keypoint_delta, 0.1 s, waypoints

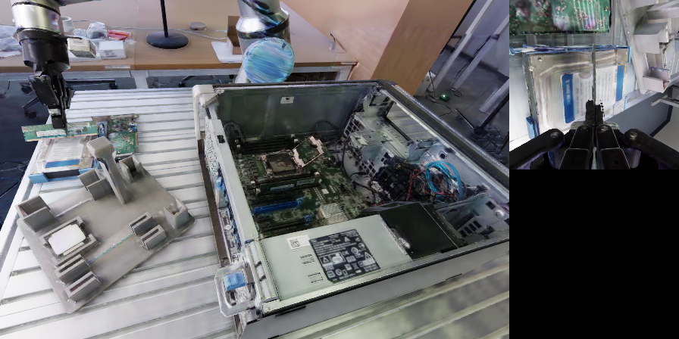R -375 355 432, 20 75 -63, 22 -66 -72, 1. Camera 418, 9 72 69, 99 -12 0

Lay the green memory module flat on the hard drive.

R502513505505489489502493496
